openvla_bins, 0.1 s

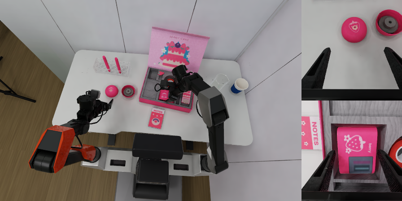R 104 -32 931, -45 27 85, 19 -90 39, 73. L -266 -7 884, 16 -54 83, 98 20 -7, 94. Camera 907, 2 -39 -92

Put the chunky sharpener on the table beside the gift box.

128 128 128 128 128 128 183 128 128 128 128 128 128 241
